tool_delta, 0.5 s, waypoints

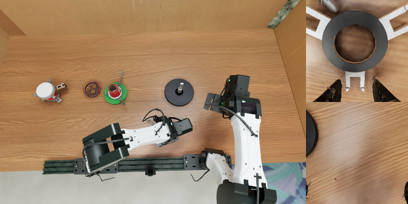R 278 732 227, 10 95 30, 95 0 -31, 96. L 47 883 111, 1 100 1, 95 -1 30, 35. Camera 907, -1 95 32, 100 1 0

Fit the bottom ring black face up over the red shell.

R500500500500500500500 L500498507501500500499
